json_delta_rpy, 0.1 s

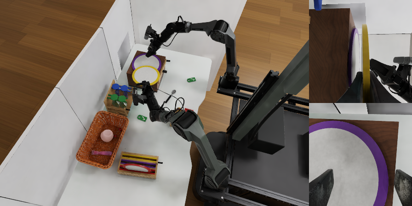R 516 -317 175, 54 23 -81, 14 -97 -18, 68. L 467 -84 167, 56 -83 -8, 2 -8 100, 6. Camera 206 568 1107, 15 -50 -85, -96 -29 0

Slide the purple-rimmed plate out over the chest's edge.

{"right": {"grip": 0.67}, "left": {"position": {"x": 1.9, "y": 8.1, "z": 7.1}, "rotation": {"roll": 2.4, "pitch": -0.5, "yaw": 1.1}, "grip": 0.01}}
